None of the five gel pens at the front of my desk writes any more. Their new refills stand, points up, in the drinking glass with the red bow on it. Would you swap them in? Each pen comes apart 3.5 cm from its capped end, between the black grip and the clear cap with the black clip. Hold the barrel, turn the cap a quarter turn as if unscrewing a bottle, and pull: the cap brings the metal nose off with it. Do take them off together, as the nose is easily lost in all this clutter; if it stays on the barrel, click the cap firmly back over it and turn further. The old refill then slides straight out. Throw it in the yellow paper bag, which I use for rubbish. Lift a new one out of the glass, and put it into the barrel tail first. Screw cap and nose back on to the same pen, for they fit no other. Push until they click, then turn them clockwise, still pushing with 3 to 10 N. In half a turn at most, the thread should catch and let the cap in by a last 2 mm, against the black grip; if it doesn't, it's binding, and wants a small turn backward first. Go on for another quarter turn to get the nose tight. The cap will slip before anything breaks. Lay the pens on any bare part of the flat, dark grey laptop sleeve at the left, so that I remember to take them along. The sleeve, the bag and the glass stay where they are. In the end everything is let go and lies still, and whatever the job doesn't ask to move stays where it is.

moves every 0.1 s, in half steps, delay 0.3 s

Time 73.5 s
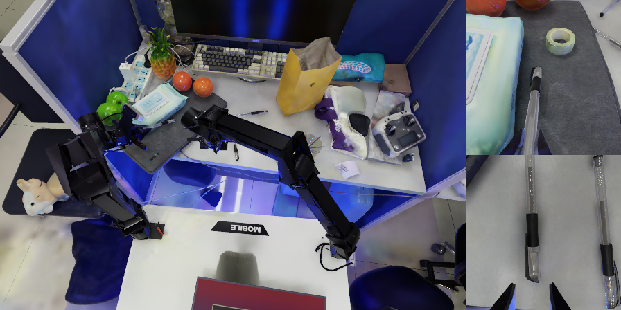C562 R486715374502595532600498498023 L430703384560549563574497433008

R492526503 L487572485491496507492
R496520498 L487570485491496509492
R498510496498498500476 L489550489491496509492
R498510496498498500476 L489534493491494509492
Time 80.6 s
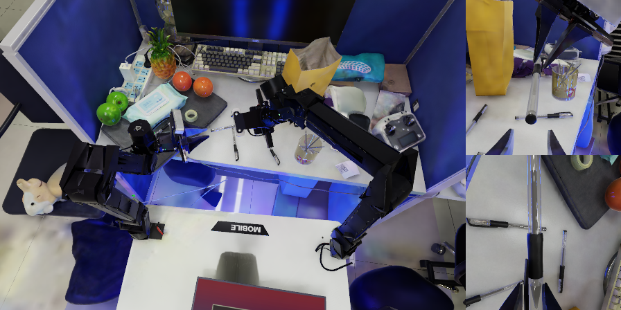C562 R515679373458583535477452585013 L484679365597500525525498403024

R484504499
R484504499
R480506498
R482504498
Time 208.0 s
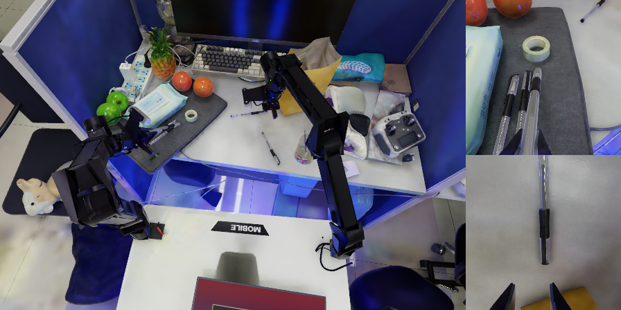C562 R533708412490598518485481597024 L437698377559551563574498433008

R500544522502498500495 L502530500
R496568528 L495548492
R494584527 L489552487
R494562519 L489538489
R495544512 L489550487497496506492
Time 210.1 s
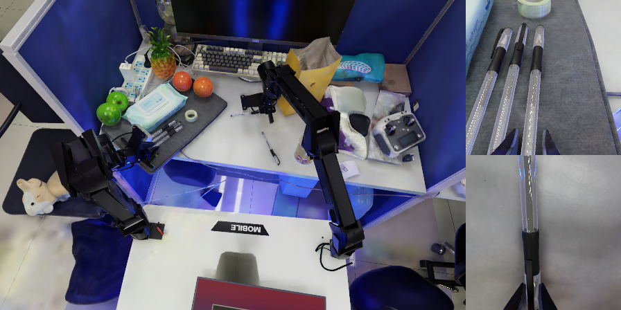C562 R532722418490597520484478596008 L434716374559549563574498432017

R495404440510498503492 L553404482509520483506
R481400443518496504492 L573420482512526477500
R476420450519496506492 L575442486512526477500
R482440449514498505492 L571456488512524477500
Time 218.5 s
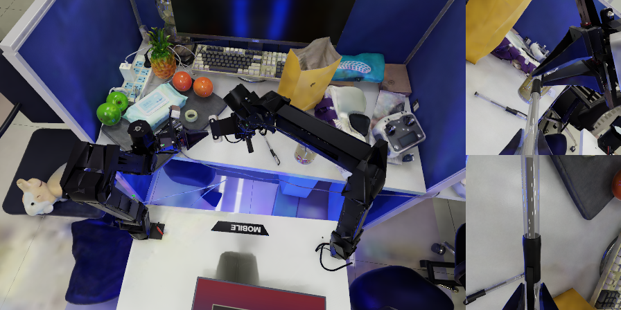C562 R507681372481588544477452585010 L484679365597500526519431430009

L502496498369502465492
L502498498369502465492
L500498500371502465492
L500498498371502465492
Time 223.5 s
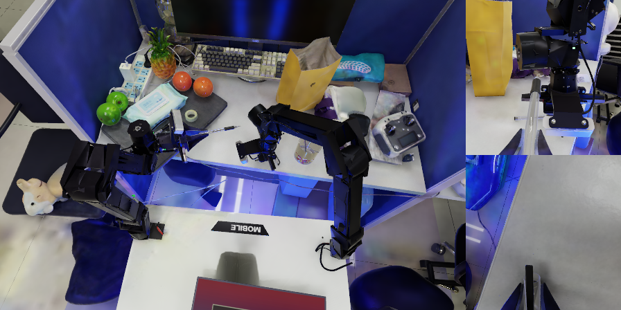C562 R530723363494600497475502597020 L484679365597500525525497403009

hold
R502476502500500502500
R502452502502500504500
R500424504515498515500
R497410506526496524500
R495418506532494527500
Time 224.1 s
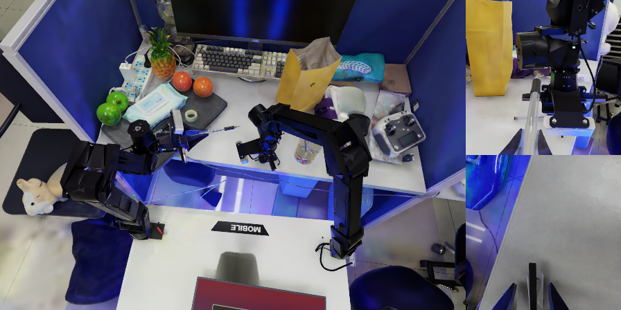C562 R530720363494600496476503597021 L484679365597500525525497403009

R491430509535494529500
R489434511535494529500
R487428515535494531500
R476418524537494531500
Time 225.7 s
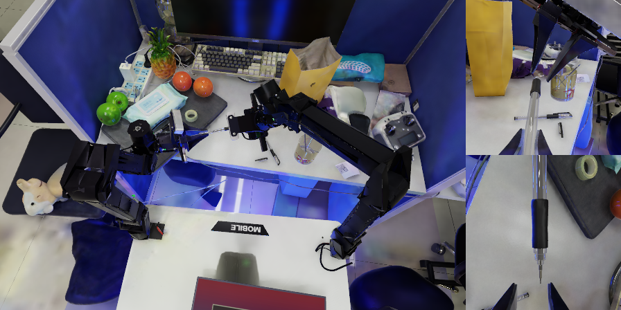C562 R511682372456583534478454586021 L484679365597500525525497403009

R480492504
R482492503
R490492505
R495490508
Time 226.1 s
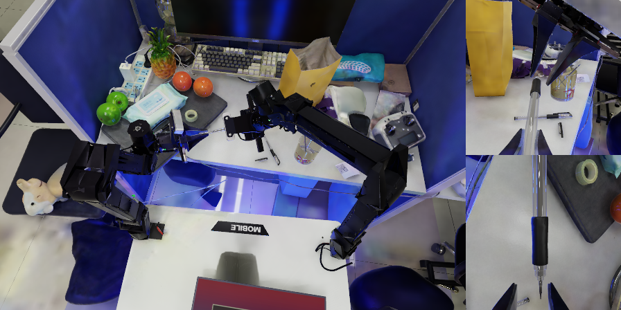C562 R508682371457584534478454586021 L484679365597500525525497403009

R497490508
R497490508
R497492508
R497492506
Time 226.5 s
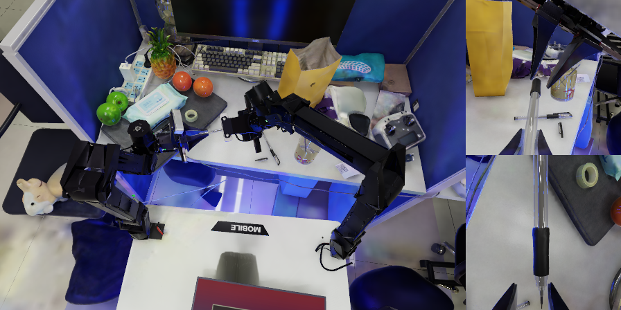C562 R507682371457583534478453586021 L484679365597500525525497403009

R497492506
R496494504
R498496504
hold
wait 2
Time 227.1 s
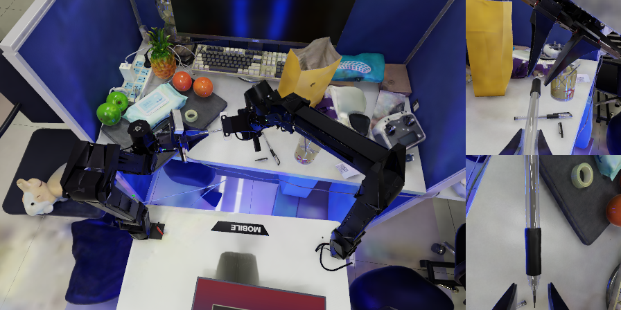C562 R507681371457583536479452585021 L484679365597500525525497403009

hold
R504500502
R504500500500500500478
R502500500500500500478
R502500500500500500490
hold
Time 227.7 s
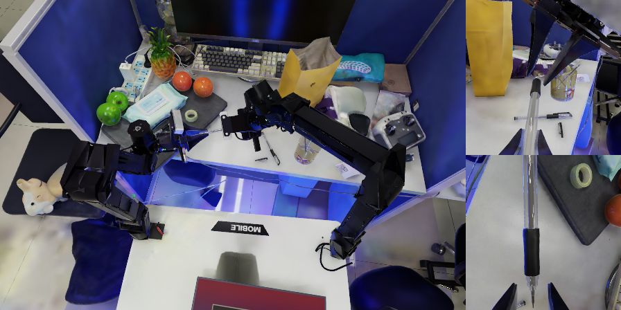C562 R507681372456583536479452585015 L484679365597500525525497403009

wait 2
R520500504
R541500509
R561500515
R570500516
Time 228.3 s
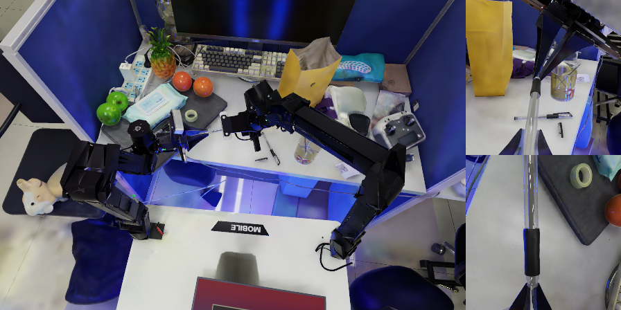C562 R507681372456583536479452585002 L484679365597500525525497403009

R567502514
R567502512
R569502512
R567502512
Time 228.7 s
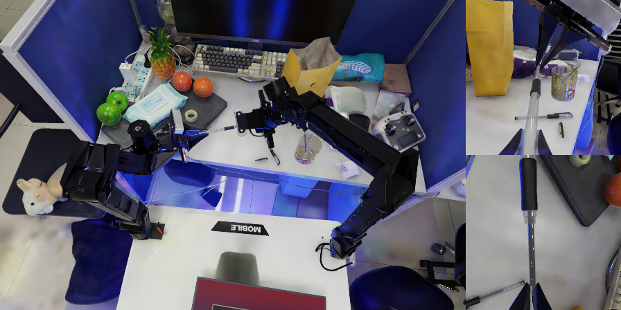C562 R519681375457582536480452585002 L483679365597500525525497403009

R567502512
R567502510
R567502510
R557472509509492489498
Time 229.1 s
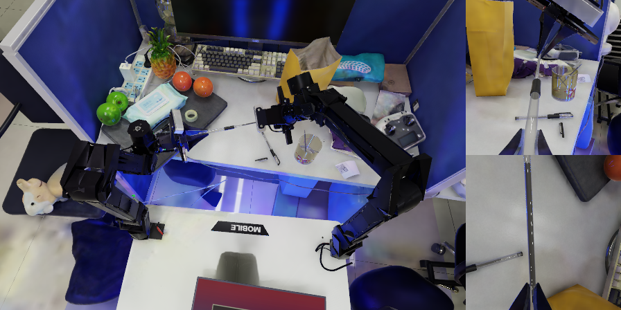C562 R534681379457582537481452585002 L483679365597500525525497403009

R549442510520488480498
R549418514530486473498
R553420516532488471498
R557426513531488467498
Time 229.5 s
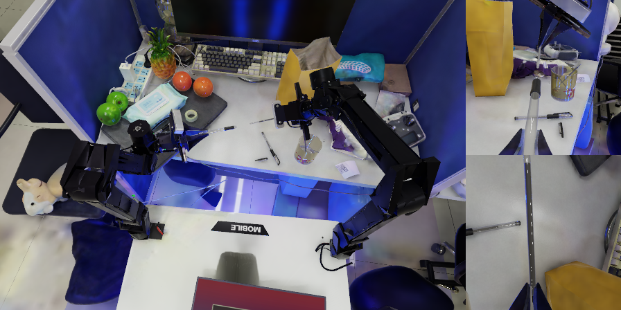C562 R545679382459582539478449583002 L483679365597500525525497403009

R555426513531488467498
R555424515532488469498
R556424517532488469498
R556422517532490469498
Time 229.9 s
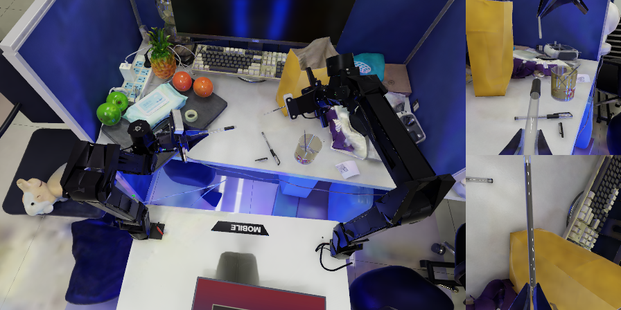C562 R554663386469578554462438569002 L483679365597500525525497403009

R554422518531490467498
R550426524531488467498
R547428530531488467498
R540432545534488469498
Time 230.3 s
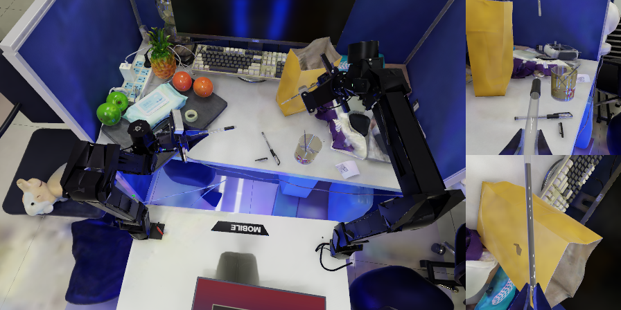C562 R566646391480569570445433550002 L483679365597500525525497403009

R533438555534488469498
R524450566532490469498
R518456571532490471498
R511468557524494480498
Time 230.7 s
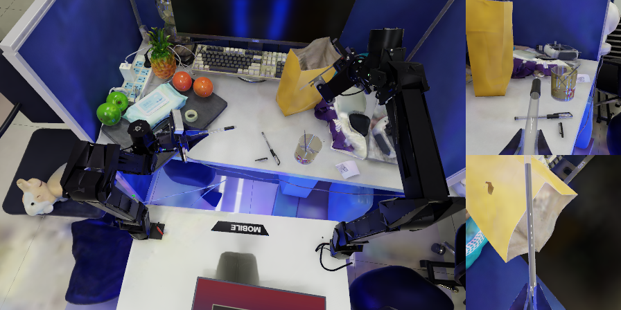C562 R574633398486556581430436532002 L483679365597500525525497403009

R505476560521494482498
R499480562519494482498
R499484560519496484498
R500486548517496487498
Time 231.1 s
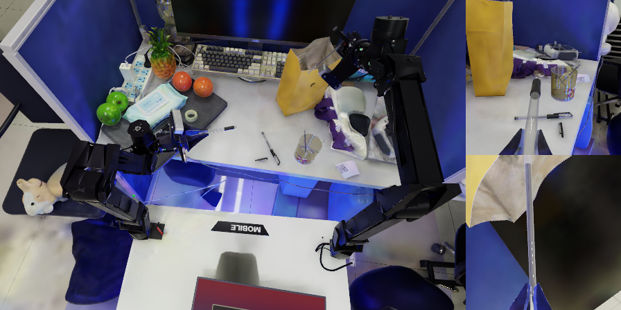C562 R576628408489546588421442520002 L483679365597500525525497403009

R499484534513498491498
R498486530509498491498
R498490526507498493498
R498494524507498493498
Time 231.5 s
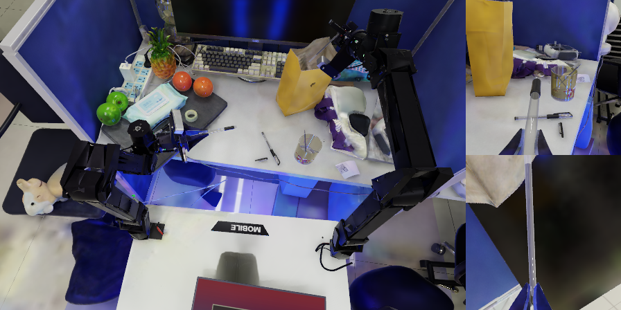C562 R576627419489538592416447512002 L483679365597500525525497403009

R496494522508498495498
R496492520508500495498
R498492520508500495498
R498492518506500496498
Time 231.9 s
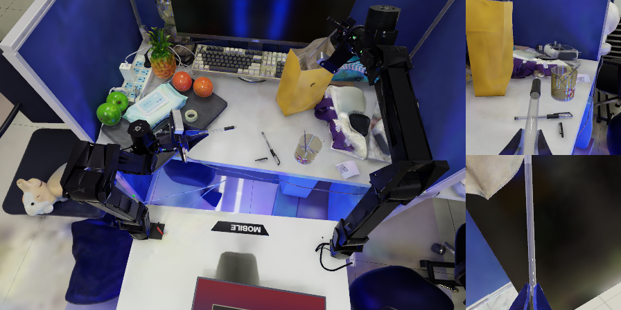C562 R576626422490536593414449510002 L483679365597500525525497403009

R499492516506500496498
R499494510
R499494506
R498494504
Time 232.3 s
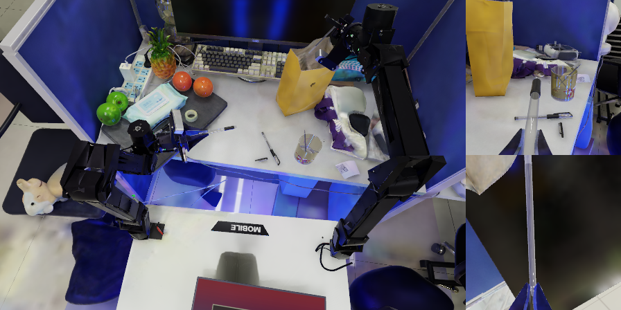C562 R576626426490533594413451508002 L483679365597500525525497403009

R500496504
R500496504
R500496504
R500496502
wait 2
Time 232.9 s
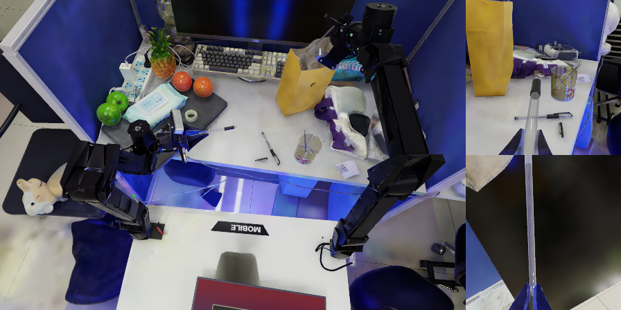C562 R576625426490532594413451508002 L483679365597500525525497403009

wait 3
R500500500500498500514
R498500500500500500514
R498500500500500500511
hold
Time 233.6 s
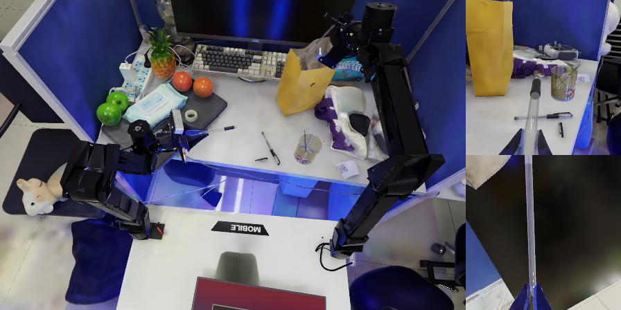C562 R576625426490532594413452507003 L484679365597500525525497403009

hold
hold
hold
hold
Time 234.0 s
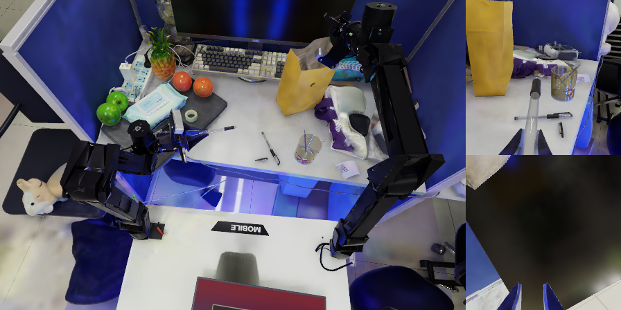C562 R576625426490532594413452507015 L484679365597500525525497403009

hold
R499506484492498497500
R498512470484498495500
R495524444471496490500
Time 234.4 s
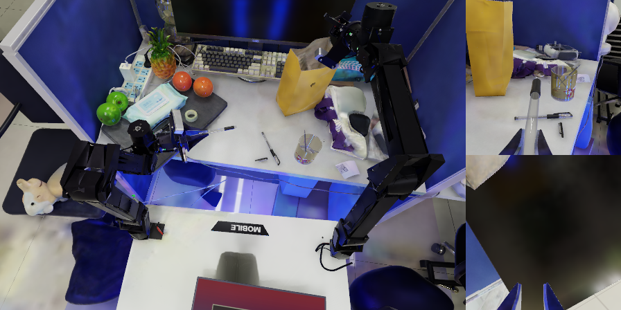C562 R576625426490532594413452507015 L484679365597500525525497403009

R492530426465494487500
R495522444475496490500
R495530444473496488500
R495540438467494487500
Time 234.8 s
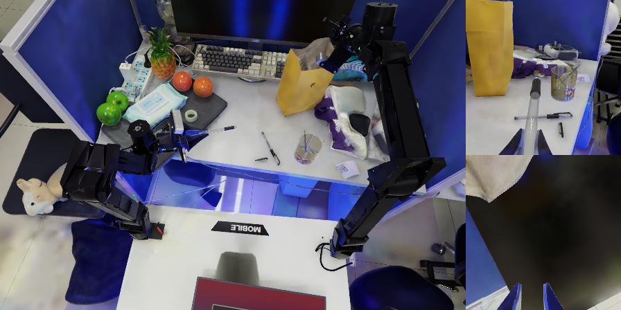C562 R575628419490545589410457511015 L484679365597500525525497403009

R496530448473496490500
R496536448471494488500
R495546442467494485500
R491564435458490483500
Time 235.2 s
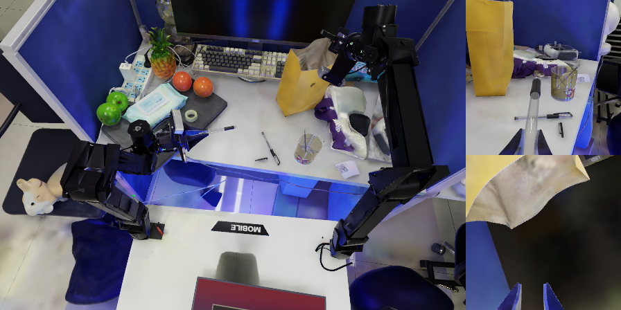C562 R574632411491557581408464514015 L484679365597500525525497403009

R491574437456490484500
R495554458471494488500
R497554462473492488500
R495564460469490485500
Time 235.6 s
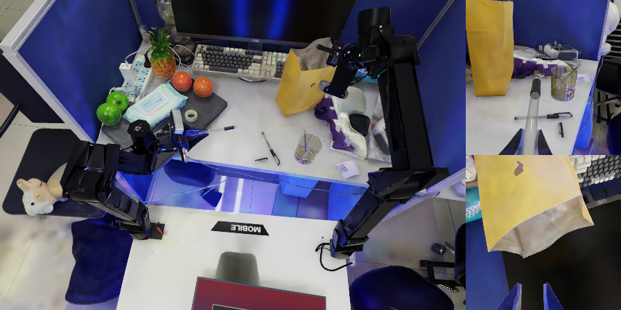C562 R572640400493574566404476516015 L484679365597500525525497403009

R495558464471492488500
R493564466471492486500
R493570466469490487500
R495564468471490486500
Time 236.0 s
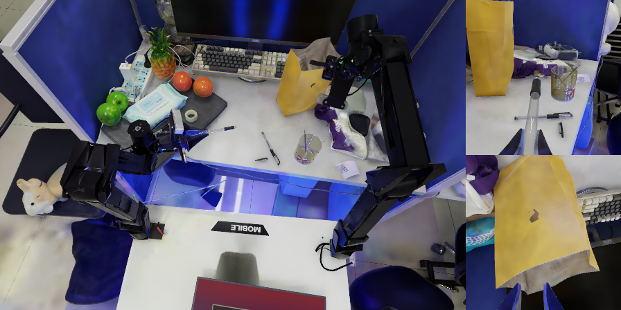C562 R571648395495583556402484514015 L484679365597500525525497403009

R495568468471490486500
R495572464469490485500
R495566468471492488500
R495566466471490486500
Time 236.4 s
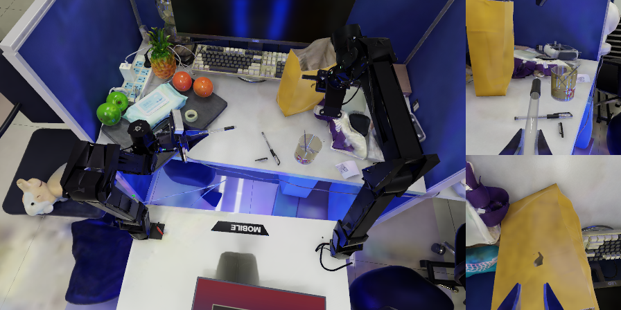C562 R569659390499591541401494509015 L484679365597500525525497403009

R495570464469488487500
R495564466471490486500
R499556468473492488500
R500548470477492488500
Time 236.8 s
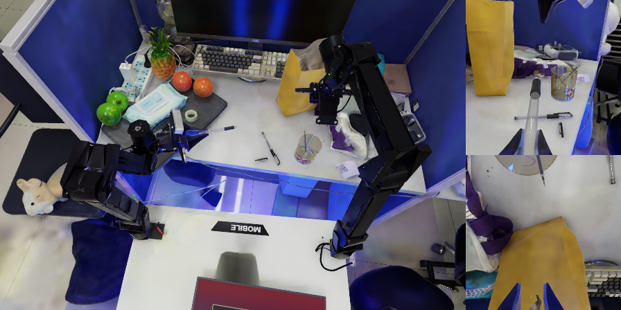C562 R567671386503596526400502503015 L484679365597500525525497403009

R500546470477492490500
R502538472479494490500
R504530476483496491500
R504526476483496493500
